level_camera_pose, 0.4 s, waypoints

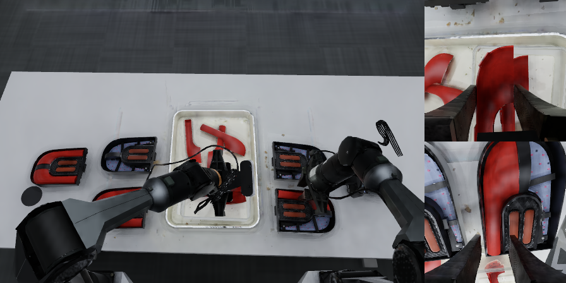R 224 764 223, -26 96 -6, -7 -8 -99, 32. L 30 761 246, 33 91 27, 2 28 -96, 44. Camera 856, -1 90 43, 100 2 0
R556691306474596494493492401032 L507690311533591527502528404044

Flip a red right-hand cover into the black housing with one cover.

R556691306474596493493491401032 L507688317533591526502527404030
